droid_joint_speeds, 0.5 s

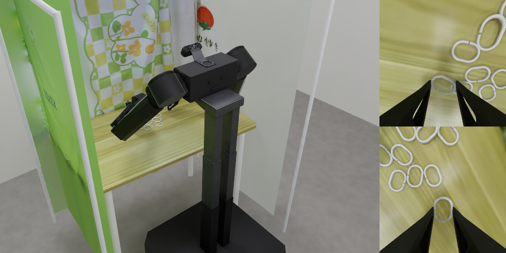R joints -32 20 30 -70 -32 37 71, 604 -144 45, 20 28 -94, 83 -56 1, 37. L joints 40 -14 -65 77 46 61 -78, 572 87 30, 12 2 -99, 13 -99 -1, 49. Torso joints 55. Base. Camera -983 942 1216, 65 -51 -56, -62 -79 0

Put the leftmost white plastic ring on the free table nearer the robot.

[0.00, 0.00, 0.00, 0.00, 0.00, 0.00, 0.00, 0.73, 0.03, 0.00, -0.01, 0.02, 0.00, 0.01, 0.01, 0.67, 0.000, 0.000, 0.000, 0.000]
